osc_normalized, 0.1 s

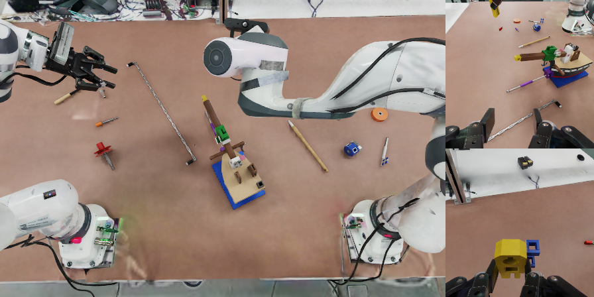R 490 -84 334, 60 -32 -73, -32 -94 14, 33. L 406 361 346, 1 -77 -63, -100 -1 0, 48. Camera -85 18 1042, 34 0 -94, -1 -100 -1

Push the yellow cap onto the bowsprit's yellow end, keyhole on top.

[-0.016, 0.090, -0.004, 0.008, -0.034, 0.069, 0.99, 0.000, 0.000, 0.000, 0.000, 0.000, 0.000, -0.13]
